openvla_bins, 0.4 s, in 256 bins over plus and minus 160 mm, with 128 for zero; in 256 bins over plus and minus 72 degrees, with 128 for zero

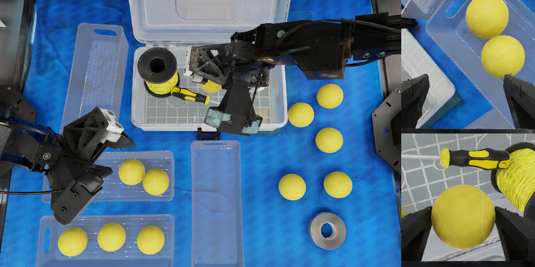R 23 -110 614, -34 5 94, -93 -14 -33, 52. L -149 44 559, 52 19 83, -65 72 24, 62. Camera 678, 0 -20 -98

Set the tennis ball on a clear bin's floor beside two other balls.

125 174 83 122 91 128 190 156 100 103 95 136 86 255
